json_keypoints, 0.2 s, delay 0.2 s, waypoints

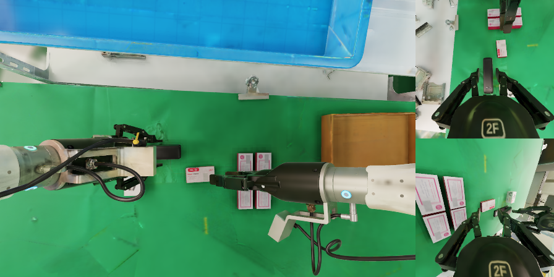R 369 -96 58, -5 66 -75, -2 75 66, 49. L 430 46 72, 0 -54 -84, -100 1 -1, 46. Camera 467 -11 679, -1 -9 -100, -2 -100 9
{"right": {"points": [375.7, -175.8, 147.2, 369.9, -122.2, 34.6, 368.8, -70.4, 80.6]}, "left": {"points": [430.0, 110.7, 172.9, 397.4, 46.4, 71.5, 463.1, 45.9, 72.0]}}

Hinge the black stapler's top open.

{"right": {"points": [376.7, -180.6, 125.8, 373.3, -113.7, 20.2, 372.0, -67.6, 72.7]}, "left": {"points": [431.3, 109.5, 174.1, 397.1, 46.4, 72.3, 463.7, 45.6, 72.2]}}
